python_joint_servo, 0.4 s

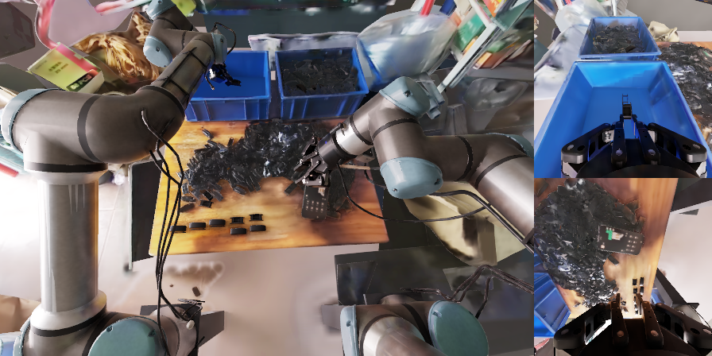R joints 90 -103 126 -114 -62 -89, 367 -50 202, 0 47 -89, -100 0 0, 35. L joints 81 -36 51 -111 -122 -100, 833 162 109, 0 -53 -85, -100 1 -1, 18. Camera 72 62 768, 46 -4 -89, -5 -100 2
right.servo_j([1.576, -1.795, 2.197, -1.981, -1.087, -1.557])
right.gripper.move(0.035)
left.servo_j([1.408, -0.628, 0.886, -1.934, -2.124, -1.750])
left.gripper.move(0.018)

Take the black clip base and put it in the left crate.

right.gripper.move(0.034)
left.servo_j([1.412, -0.545, 0.938, -2.066, -2.125, -1.747])
left.gripper.move(0.000)
